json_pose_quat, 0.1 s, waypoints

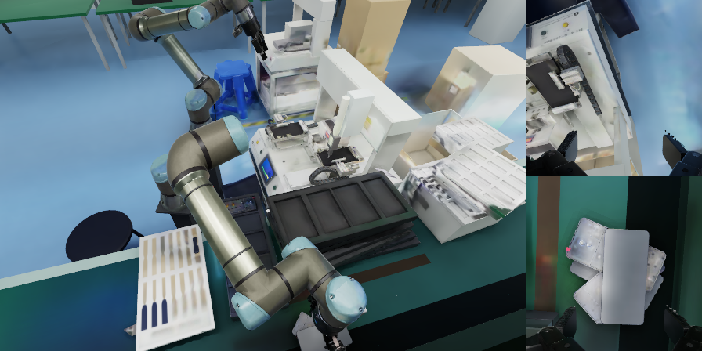R 594 -757 134, 2 0 -100, 37 -93 1, 88. L 368 319 432, 48 1 -88, -1 100 1, 87. Camera 442 -916 963, -5 66 -75, 100 7 0
{"right": {"position": [0.594, -0.757, 0.134], "rotation": [0.002, 0.982, 0.190, 0.008], "gripper": 0.088}, "left": {"position": [0.368, 0.319, 0.432], "rotation": [0.248, -0.002, 0.969, 0.005], "gripper": 0.087}}

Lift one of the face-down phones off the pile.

{"right": {"position": [0.596, -0.773, 0.103], "rotation": [-0.001, 0.988, 0.153, 0.000]}}
